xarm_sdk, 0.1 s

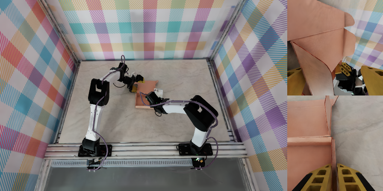R 332 -85 36, 65 -1 -76, -5 -100 -3, 6. L 445 26 59, -15 -87 -47, 15 -49 86, 89. Camera -162 0 963, 50 0 -86, -1 -100 -1
right.set_servo_cartesian([331.6, -85.0, 36.2, -177.4, -40.8, -4.7])
right.set_gripper_position(54)
left.set_servo_cartesian([444.9, 25.8, 58.7, 118.7, 11.9, -3.2])
left.set_gripper_position(810)

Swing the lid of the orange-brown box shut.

right.set_servo_cartesian([333.1, -84.0, 38.1, -177.4, -40.7, -4.8])
right.set_gripper_position(0)
left.set_servo_cartesian([443.9, 25.4, 74.9, 113.9, 5.5, -2.9])
left.set_gripper_position(818)
